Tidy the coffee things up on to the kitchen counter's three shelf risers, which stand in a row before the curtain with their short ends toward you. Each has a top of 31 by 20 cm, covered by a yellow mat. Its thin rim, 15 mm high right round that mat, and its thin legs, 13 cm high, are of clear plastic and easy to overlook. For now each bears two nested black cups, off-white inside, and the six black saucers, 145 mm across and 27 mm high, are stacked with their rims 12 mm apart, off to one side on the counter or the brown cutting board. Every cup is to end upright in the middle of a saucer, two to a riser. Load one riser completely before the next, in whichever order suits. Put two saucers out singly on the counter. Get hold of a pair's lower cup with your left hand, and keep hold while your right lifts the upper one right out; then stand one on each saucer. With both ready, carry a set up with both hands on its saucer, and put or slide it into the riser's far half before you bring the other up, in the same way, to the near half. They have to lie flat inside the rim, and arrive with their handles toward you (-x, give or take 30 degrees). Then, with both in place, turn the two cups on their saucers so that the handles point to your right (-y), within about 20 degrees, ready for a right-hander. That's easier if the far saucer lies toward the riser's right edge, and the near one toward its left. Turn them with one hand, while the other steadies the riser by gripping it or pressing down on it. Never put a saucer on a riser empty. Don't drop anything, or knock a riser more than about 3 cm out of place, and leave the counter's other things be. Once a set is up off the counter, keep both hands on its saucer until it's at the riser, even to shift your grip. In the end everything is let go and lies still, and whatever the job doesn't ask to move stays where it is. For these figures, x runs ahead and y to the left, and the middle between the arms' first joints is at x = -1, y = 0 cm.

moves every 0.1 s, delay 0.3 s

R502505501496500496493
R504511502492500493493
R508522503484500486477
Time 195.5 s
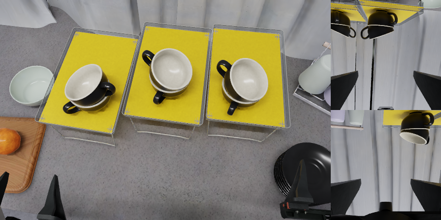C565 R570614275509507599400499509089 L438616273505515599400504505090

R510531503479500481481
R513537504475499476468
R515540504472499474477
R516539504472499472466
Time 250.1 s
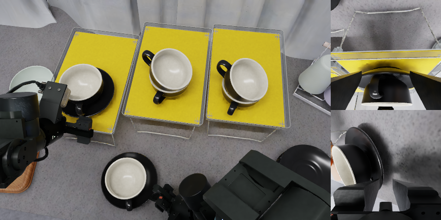C565 R493681271431568523556572459023 L440648316512578561403497523078

L499509506500502501500
L500508511
L502503515
L504499522
L506498527
L508497533
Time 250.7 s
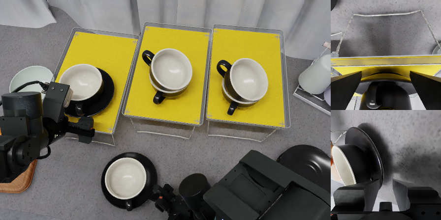C565 R493681271431568524556572459023 L440651318512579560403497524078

L509496535
L509496535
L509496535
L509496535
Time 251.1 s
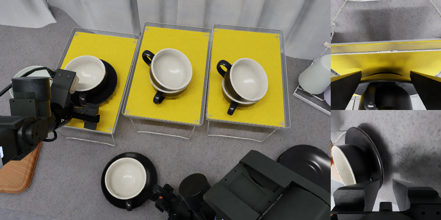C565 R493681271431568523556572459023 L442652328512580559403496524079

L509496535
L509497532
L508497531
L507497525
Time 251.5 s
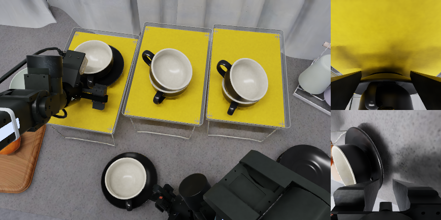C565 R493681271431568523556572459023 L445652340512580559403496525079

L505497520
L503497511
L502498506
L501498503
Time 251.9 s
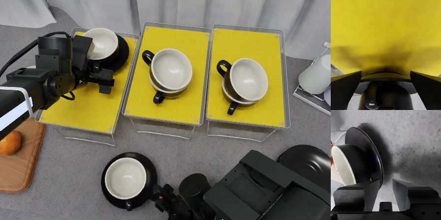C565 R493681271431568523556572459023 L448651350512580559403496525079

L501498503
L501498504
L501498504
L501498503
L501498502
L501498502
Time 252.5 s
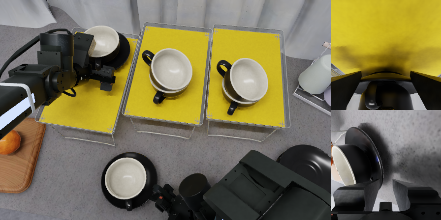C565 R493681271431568523556572459023 L448651352512580559403496525079

L501498502
L500498502
L500498501
hold
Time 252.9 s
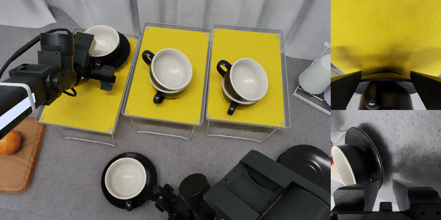C565 R493681271431568523556572459023 L448651352512579560403496525079

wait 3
L498492492
L496486483
L492476464498499497500
L489474450494497495500
L489487436488494491482
L492502428484491487482
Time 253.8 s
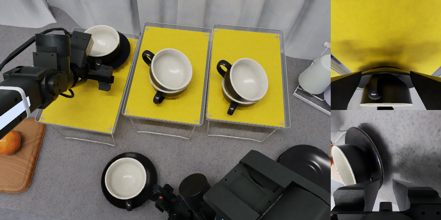C565 R493681271431568523556572459024 L448647349513578562403497525079

L495515423481490485475
L496516423481490484483
L499520427481491483476
L501524429481491482484
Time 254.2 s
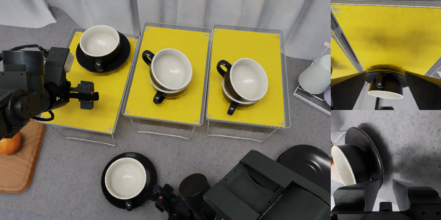C565 R493681271431568523556572459024 L445641327519581555402511518059

L503532433481491480486
L505535436481491479493
L507538441481492478500
L508538444482492478500
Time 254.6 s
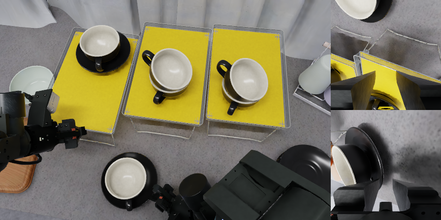C565 R493681271431568523556572459024 L444648302532585541406534502031

L509541448481492477500
L511543450481492477500
L514541463483493479500
L517539475485494482500
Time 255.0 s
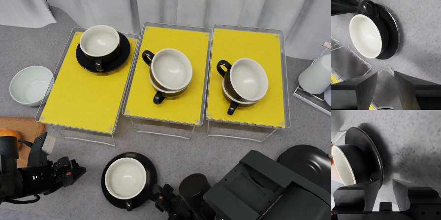C565 R493681271431568523556572459024 L446663281551581528420557483026

L516531490491497489500
L514524496495498495500
L509512497497499498500
L504505494496499499500
